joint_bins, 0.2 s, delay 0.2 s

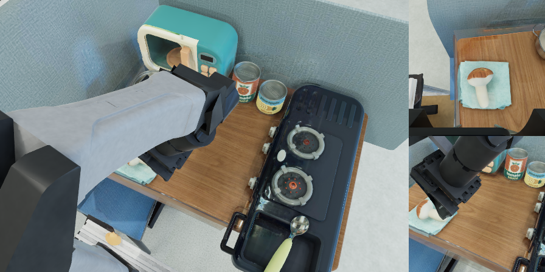R joints -9 87 56 -64 -36 -95, 238 27 81, 2 60 -80, 100 -9 -3, 46. Camera 37 -150 607, 47 21 -86, 41 -91 0

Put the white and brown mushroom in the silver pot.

133 131 130 128 127 126 156
